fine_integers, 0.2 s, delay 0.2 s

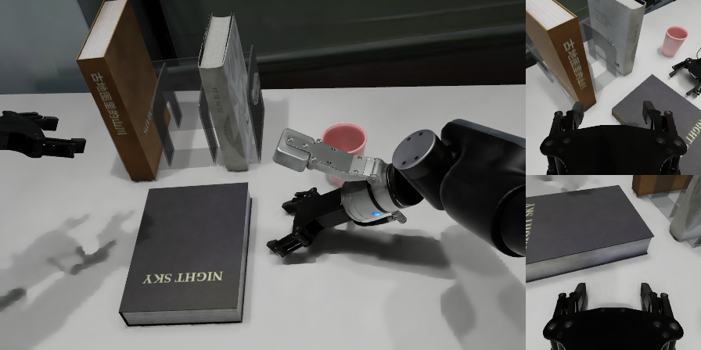R 503 -81 18, 16 78 -60, 98 -20 0, 67. L 496 186 217, 62 -50 -61, -62 -78 1, 66. Camera -12 -214 675, 67 19 -71, 12 -98 -15
50311,-8131,1766,-18570,-15121,-9243,6673,49586,18600,21736,24329,-8468,11931,6553

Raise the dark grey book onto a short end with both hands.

50308,-8137,1757,-18564,-15121,-9253,6644,48048,20301,11228,22040,-11720,10753,6680
